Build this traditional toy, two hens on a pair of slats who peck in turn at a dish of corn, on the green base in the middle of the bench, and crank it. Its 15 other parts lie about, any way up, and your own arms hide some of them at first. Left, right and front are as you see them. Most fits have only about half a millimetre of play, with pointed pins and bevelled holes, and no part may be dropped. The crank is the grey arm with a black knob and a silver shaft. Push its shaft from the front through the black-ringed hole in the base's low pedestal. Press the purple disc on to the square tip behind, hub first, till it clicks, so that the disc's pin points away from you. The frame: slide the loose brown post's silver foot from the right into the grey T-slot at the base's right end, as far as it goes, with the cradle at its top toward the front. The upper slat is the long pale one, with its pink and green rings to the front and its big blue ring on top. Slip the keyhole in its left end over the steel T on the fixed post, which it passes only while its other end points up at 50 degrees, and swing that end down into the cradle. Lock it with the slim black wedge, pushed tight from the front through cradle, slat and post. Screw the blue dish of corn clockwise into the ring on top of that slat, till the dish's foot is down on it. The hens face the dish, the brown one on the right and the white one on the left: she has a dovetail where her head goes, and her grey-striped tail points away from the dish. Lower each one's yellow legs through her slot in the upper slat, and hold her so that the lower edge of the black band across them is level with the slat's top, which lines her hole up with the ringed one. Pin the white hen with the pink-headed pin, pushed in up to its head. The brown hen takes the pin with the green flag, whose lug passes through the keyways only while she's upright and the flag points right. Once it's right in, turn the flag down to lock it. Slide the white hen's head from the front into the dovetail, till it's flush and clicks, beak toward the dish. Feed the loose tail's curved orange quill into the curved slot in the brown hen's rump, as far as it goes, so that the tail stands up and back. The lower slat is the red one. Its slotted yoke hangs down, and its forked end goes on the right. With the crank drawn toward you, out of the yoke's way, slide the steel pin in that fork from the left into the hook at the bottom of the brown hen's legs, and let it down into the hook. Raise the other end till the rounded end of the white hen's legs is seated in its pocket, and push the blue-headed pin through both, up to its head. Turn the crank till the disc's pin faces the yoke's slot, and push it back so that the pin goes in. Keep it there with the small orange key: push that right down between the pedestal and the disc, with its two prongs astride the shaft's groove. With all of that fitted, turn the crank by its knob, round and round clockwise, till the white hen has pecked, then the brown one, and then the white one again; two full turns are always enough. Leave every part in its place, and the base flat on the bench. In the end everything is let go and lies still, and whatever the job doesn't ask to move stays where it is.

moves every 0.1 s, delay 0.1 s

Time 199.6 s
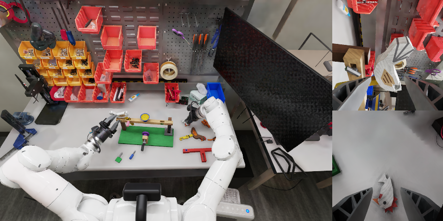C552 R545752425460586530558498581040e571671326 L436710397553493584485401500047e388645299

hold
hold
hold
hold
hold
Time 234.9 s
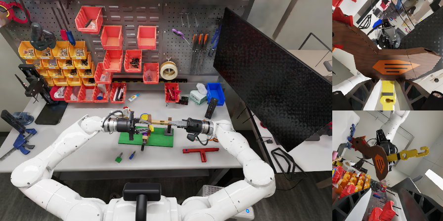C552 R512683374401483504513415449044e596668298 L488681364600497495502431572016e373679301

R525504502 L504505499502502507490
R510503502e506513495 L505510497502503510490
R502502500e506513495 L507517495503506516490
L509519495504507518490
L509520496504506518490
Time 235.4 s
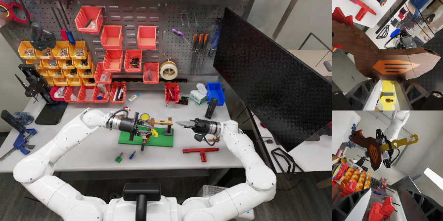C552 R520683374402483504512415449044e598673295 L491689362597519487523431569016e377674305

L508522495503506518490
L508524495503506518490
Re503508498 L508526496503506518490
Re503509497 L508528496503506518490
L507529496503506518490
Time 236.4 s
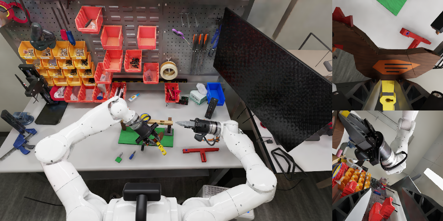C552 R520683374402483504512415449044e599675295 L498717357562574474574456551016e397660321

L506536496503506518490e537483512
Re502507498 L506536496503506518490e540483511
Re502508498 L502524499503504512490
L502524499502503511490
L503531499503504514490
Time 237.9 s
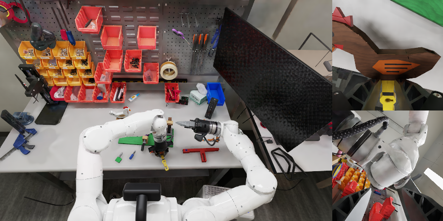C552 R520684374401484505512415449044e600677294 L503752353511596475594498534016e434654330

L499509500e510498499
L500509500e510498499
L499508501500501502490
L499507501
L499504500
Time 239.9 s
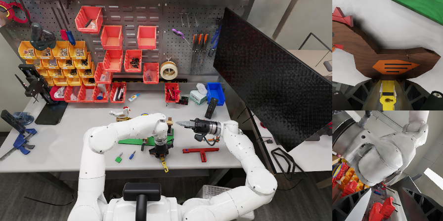C552 R520683374401483505512415449044e600679294 L503760353508597477594500533016e438656331

L500506499
L500502499
hold
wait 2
L499500500500500500514
L499500500500500500510
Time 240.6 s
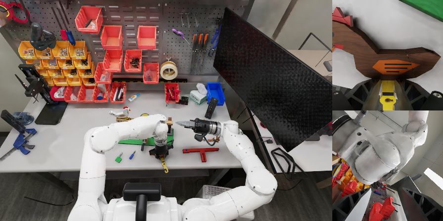C552 R520683374401483505512415449044e600679294 L503762353508597477594500533017e438656332

L500500500500500500508
hold
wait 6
L498487503
L497474506
L488471511503498499500
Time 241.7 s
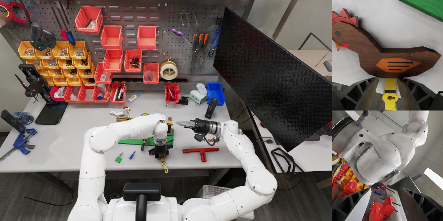C552 R520683374401483505512415449044e600679294 L502759353507597476595501533026e437655331

L477477511506496499500
L474484508505496500500
R494502498501499497500 L472487506505497500500
R488505497502499494500 L469488508507496500500
R484504496503499493500 L465487508508496500500
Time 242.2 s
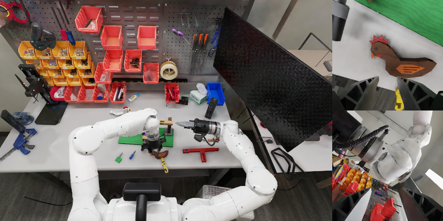C552 R519685374401486504510415449044e600678294 L491750359510598486592496538026e427648326

R489502496502499495500 L477492504505498500500
R486504495503498494500 L477492504504497500500
R480508494504498490500 L472490506506496501500
R476508493505497489500 L466487509507495501500e476486477
R484503494503498493500 L478492504505497500500
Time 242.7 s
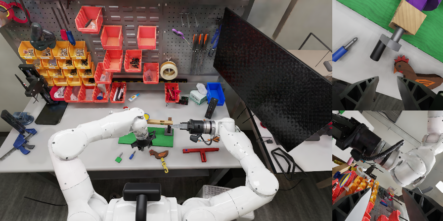C552 R511689372400500502499417445044e600676294 L477745363510599497590492544026e414642318

R483505495503498492500 L476492505505497500500
R480508494504498490500 L471490506506497500500
R476509492505497489500 L466487509507495500500
R484506494503498493500 L478491505505497500500
R483507494503498492500 L478492505505497500500
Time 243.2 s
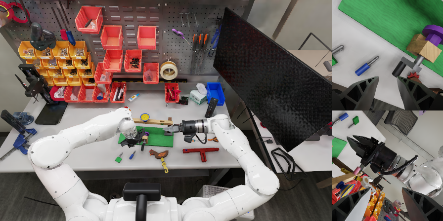C552 R502693369401516499487421440044e599673294 L463740367510599509587487548026e404639308

R480511494504498490500 L472490506506496500500
R475510491505497489500 L466488508507495500500
R484506494503499493500 L478491505505497500500
R483506494502498493500 L478492505505497500500
R480510494503498491500 L472490507506496500500
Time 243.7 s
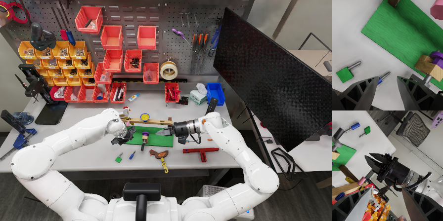C552 R493699367406533498476428435044e597669296 L450735370509598519584482552026e394639300

R475511492504497490500 L466488508507495500500
R483506494503498494500 L478491504505497500500
R482507494503498493500e490483505 L478492504504497500500
R479511494503499491500e486478507 L471490506506496500500
R475514491504498489500 L465488508507495500500
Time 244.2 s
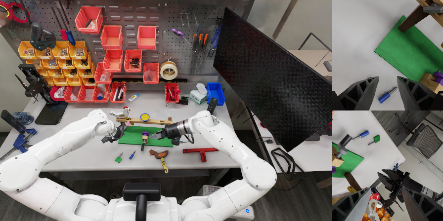C552 R484706365412548498467437430044e593663299 L437730374507595530580477555026e386642291

R484509495502498493500 L478492504505497500500
R483509494502498494500 L478491504505497500500e493502483
R480513495503499491500 L472489506506497500500e492503479
R474515491504497489500 L466487509507496500500
R482508494503498493500 L478492505505497499500
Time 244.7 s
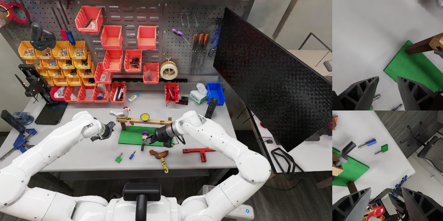C552 R475713362422563499459448426044e585655304 L422725378504591541576471557026e380645281

R483510494503498494500 L478492505505496499500
R479514494503499491500 L472490506506496500500e496502482
R474517490503498489500e467476510 L467488508507495500500e497500480
R482510494503498493500e476481505 L475490505505496501500
R485513495503498493500 L476491506505497500500
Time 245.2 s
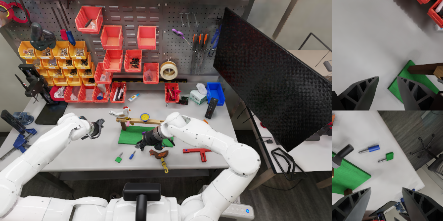C552 R465720359433574501454459421044e574646308 L409720381502587550572464559026e376648273

R481518495503499491500 L471489508506497500500
R475520491503498489500 L466487509507495499500e503495482
R483512494502498493500 L478490506505496499500e511483486
R482513495503498492500 L488496500
R477520496504499490500 L498500498
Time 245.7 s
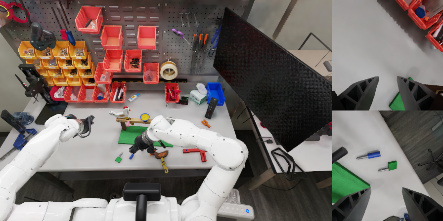C552 R457729357446584504451471418044e560640312 L397715385499581558569459560026e376648267

R473523491504498489500 Le512484498
R475523493504498489500 Le515480498
R474524492504498488500 L498502498
R476524492503498489500 L499503498
R484515494502499493500 Le514484500
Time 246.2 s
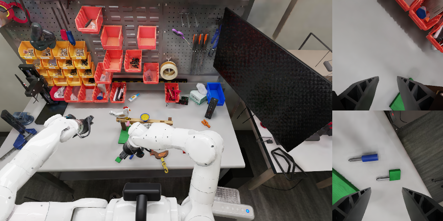C552 R446741354464593509449489415044e538637315 L396715385498582558568459560026e380643266

R488512496502500495500 Le518479500
R488512496502500495500 L498501499
R487512495501499495500
R489510497501499496500
R491508497500500497500 Le518482501
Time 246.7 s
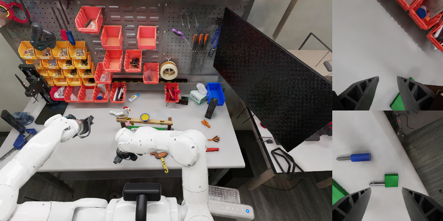C552 R440748352474596513450498413044e524638315 L396715385498582558569459560026e383639266

R493507496500500497500 Le520480501
R494506497 L497500499
R494506497500500498500
R494506497500500498500
R493506497500500498500 Le516486502
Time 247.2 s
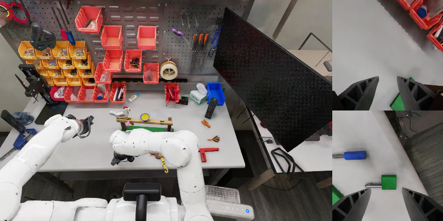C552 R437751352478597514451501413044e518639315 L396715384498582558569459560026e387635266

R496503497 Le516487502
R498501498e500503503 L498500500
Re502503504
R498500498
hold
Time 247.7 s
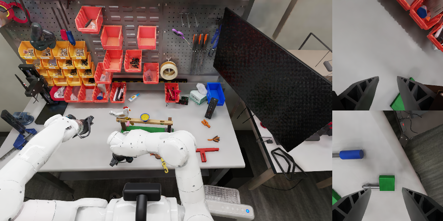C552 R436752351480597514451502413044e516640316 L396715385498582558569459560026e390633266

hold
hold
hold
hold
hold
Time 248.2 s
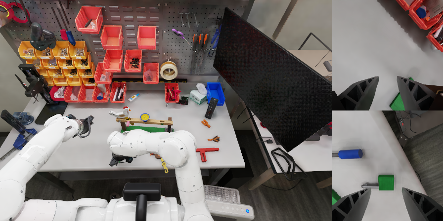C552 R436752351480597514451502413044e515641316 L396715385499582558569459560026e391632266

R499508500499500498500
R499515501498500497500
R500517501497500497500
R500512502
R500509502e501510509
R500508502e503510510
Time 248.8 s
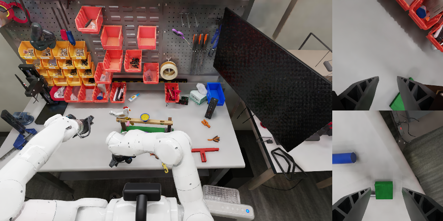C552 R435758351483598510451501413044e512644318 L396715385499582558569459560026e391632266

R500507501
R500507502
R500507504
R501508503
R501505503501500499460e502507506
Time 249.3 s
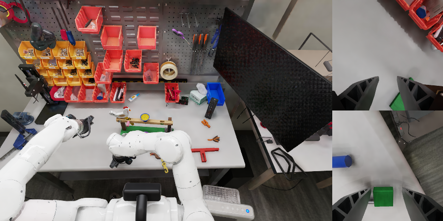C552 R435761351483598510451500413044e513648321 L396715385499582558569459560026e391632266

R501502503501500499460e503505505
R499499501500500500469
R500499502501499500471
R500499502501499500471
R500500502501500500471
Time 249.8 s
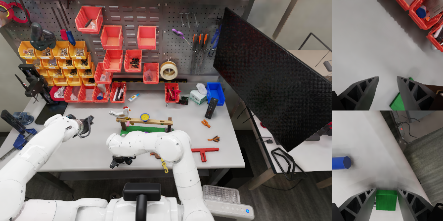C552 R435762351484598510451501413030e513649322 L396715385499582558569459560026e391632266

hold
hold
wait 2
R501488500 L505500498501502495500
R502475501 L511499496502503491500
R510468504502501501490 L513498495504503488500
